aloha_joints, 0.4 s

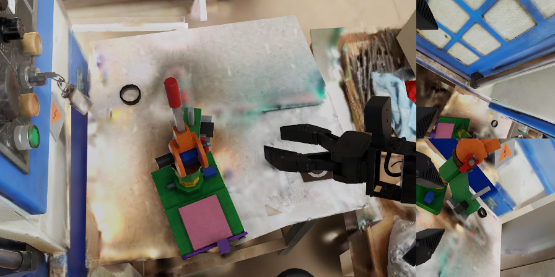R joints 11 -109 72 -142 -76 -59 -15, 321 -297 150, 83 34 -44, 13 -89 -43, 63. L joints 136 39 -172 -118 -164 69 48, 265 234 528, 54 -9 -84, -16 -99 0, 108. Camera 169 35 1039, 26 -26 -93, -71 -71 0
[2.376, 0.675, -2.997, -2.066, -2.861, 1.204, 0.838, 1.00, 0.185, -1.898, 1.255, -2.478, -1.335, -1.036, -0.259, 0.59]

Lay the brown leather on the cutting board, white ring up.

[2.376, 0.675, -2.997, -2.066, -2.861, 1.204, 0.838, 1.00, 0.189, -1.896, 1.255, -2.605, -1.333, -0.948, -0.601, 0.73]
